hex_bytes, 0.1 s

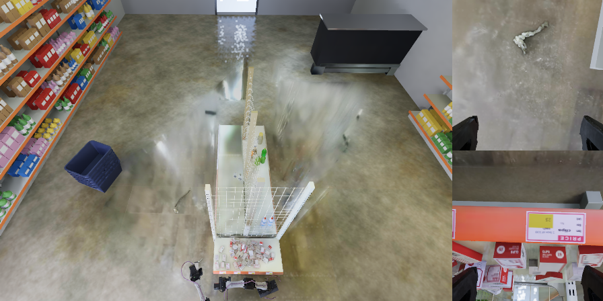R -10 2630 328, 5 84 54, -100 5 1, 70. L -302 2530 378, -6 91 40, 99 0 15, 68. Camera 2831, 0 79 61, 100 0 0

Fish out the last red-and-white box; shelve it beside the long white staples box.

8008008007F8802805377800800800800800800393
